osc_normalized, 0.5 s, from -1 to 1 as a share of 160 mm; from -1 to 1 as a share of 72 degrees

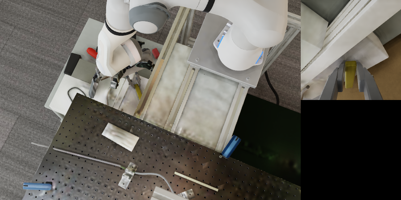R 349 167 73, -39 25 -89, -68 -73 9, 19. Camera 67 625 1659, 12 -25 -96, -91 -42 0

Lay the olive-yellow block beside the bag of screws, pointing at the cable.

[0.006, 0.009, 0.202, 0.006, 0.001, -0.004, 1.00]
